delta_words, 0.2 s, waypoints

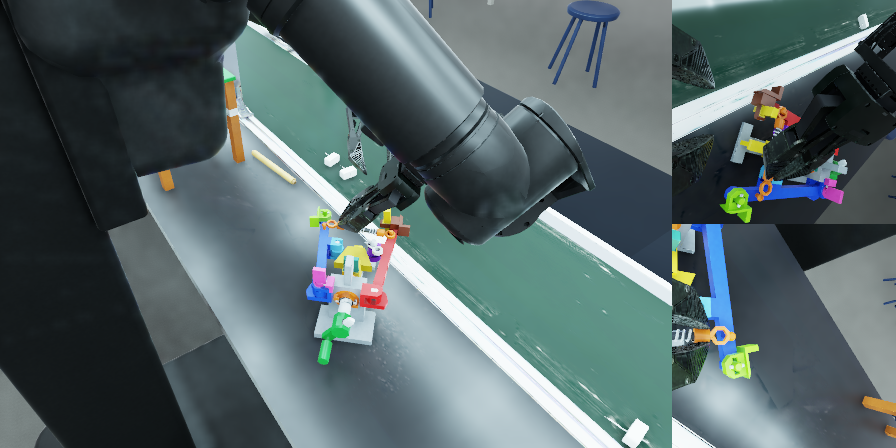R 16 605 694, -66 74 11, 17 0 99, 13. L 82 574 812, 10 71 -70, -99 -1 -15, 44. Camera 717, 0 66 75, 100 0 0

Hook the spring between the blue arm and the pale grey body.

R left 3 up 2 away 2 tipleft 1 close 13 L right 0 tipaway 0 open 1
